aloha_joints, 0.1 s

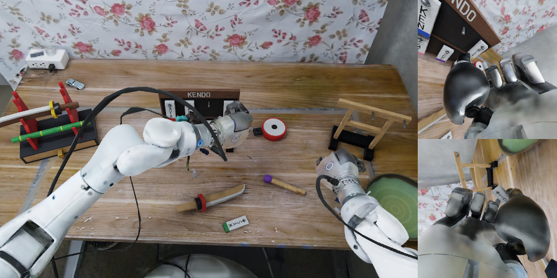R joints -103 -63 15 -137 -86 -11 34, 436 -372 127, 34 -33 -88, -93 -27 -26, 24, tips 32 -142 244, 31 -176 244, 29 -143 144, 51 -138 138, 63 -148 117. L joints 25 27 45 -116 136 -50 1, 576 -87 199, 93 1 -38, 1 -100 1, 39, tips -45 146 230, -45 196 230, -14 157 133, 6 160 130, 24 168 117. Camera 32 -28 877, 57 0 -82, -1 -100 0
[0.432, 0.467, 0.782, -2.017, 2.372, -0.879, 0.012, 0.41, -0.045, 0.146, 0.230, -0.045, 0.196, 0.230, -0.014, 0.157, 0.133, 0.006, 0.160, 0.130, 0.024, 0.168, 0.117, -1.794, -1.092, 0.261, -2.390, -1.507, -0.195, 0.589, 0.26, 0.032, -0.142, 0.244, 0.031, -0.176, 0.244, 0.029, -0.143, 0.144, 0.051, -0.138, 0.138, 0.063, -0.148, 0.117]

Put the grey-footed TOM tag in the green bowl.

[0.433, 0.469, 0.783, -2.015, 2.373, -0.880, 0.010, 0.40, -0.045, 0.146, 0.230, -0.045, 0.196, 0.230, -0.014, 0.157, 0.133, 0.006, 0.160, 0.130, 0.024, 0.168, 0.117, -1.803, -1.057, 0.336, -2.352, -1.403, -0.181, 0.622, 0.06, 0.032, -0.142, 0.244, 0.031, -0.177, 0.244, 0.029, -0.143, 0.144, 0.051, -0.138, 0.138, 0.063, -0.148, 0.117]
